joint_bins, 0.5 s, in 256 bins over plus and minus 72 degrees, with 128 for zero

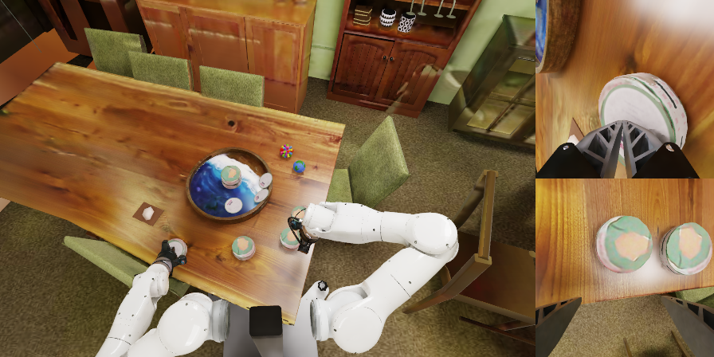R joints 38 -40 -48 -129 95 56 -5, 344 -145 129, 19 5 -98, 91 -39 15, 81. L joints -25 40 56 -125 32 14 -27, 337 419 45, 69 6 -72, -72 -6 -69, 0. Camera -117 -8 1259, 56 1 -83, -1 -100 -2

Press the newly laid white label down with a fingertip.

128 128 128 128 128 128 128 255 135 123 116 125 135 120 119 47
